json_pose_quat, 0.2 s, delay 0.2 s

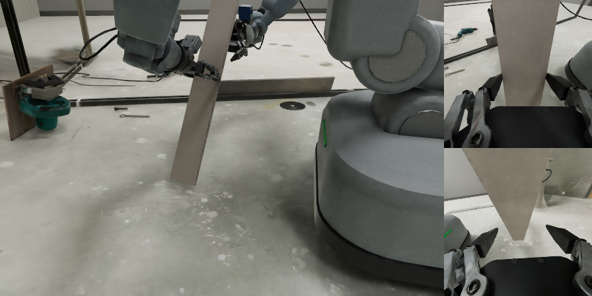R 366 -192 352, 27 94 -23, 96 -27 1, 99. L 375 -111 312, -23 -83 -51, -96 26 2, 83. Camera 124 785 576, 20 -86 -47, -97 -22 0
{"right": {"position": [0.366, -0.192, 0.352], "rotation": [0.372, -0.622, -0.476, -0.498], "gripper": 0.099}, "left": {"position": [0.375, -0.111, 0.312], "rotation": [0.398, 0.531, -0.687, 0.296], "gripper": 0.083}}

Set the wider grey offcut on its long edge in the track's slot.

{"right": {"position": [0.363, -0.190, 0.351], "rotation": [0.374, -0.621, -0.477, -0.496], "gripper": 0.100}, "left": {"position": [0.380, -0.114, 0.319], "rotation": [0.398, 0.526, -0.688, 0.304], "gripper": 0.062}}
